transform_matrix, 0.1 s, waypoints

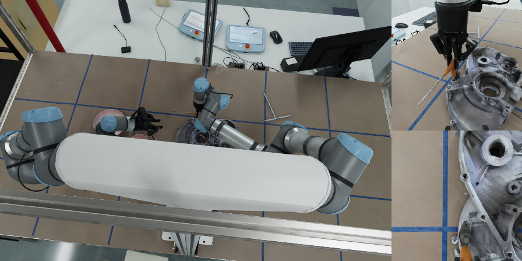R 563 4 112, 0 0 -100, -100 0 0, 20. L 432 213 197, 36 -71 -61, -89 -45 0, 40. Camera -261 -24 1645, 42 2 -91, 10 -100 2
right matrix: 0.001 -1.000 0.000 0.563 -1.000 -0.001 0.001 0.004 -0.001 0.000 -1.000 0.112; gripper: 0.020
left matrix: 0.271 -0.892 0.362 0.432 -0.541 -0.452 -0.709 0.213 0.796 -0.004 -0.605 0.197; gripper: 0.040

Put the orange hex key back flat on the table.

right matrix: -0.418 -0.908 0.000 0.563 -0.908 0.418 0.001 0.004 -0.001 0.000 -1.000 0.113; gripper: 0.000
left matrix: 0.275 -0.889 0.366 0.432 -0.540 -0.458 -0.706 0.213 0.795 -0.004 -0.606 0.196
